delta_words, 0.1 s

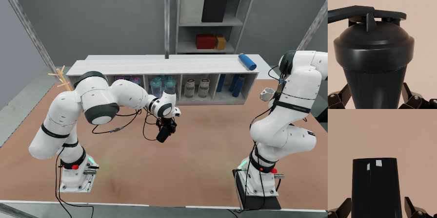R 903 935 783, 34 94 -10, 94 -34 0, 89. L -1 934 698, -7 99 -12, 85 0 -52, 85. Camera 967, -1 70 71, 100 1 0

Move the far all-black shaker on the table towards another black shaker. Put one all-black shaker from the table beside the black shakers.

R left 1 near 3 tipaway 0 close 1 L open 1
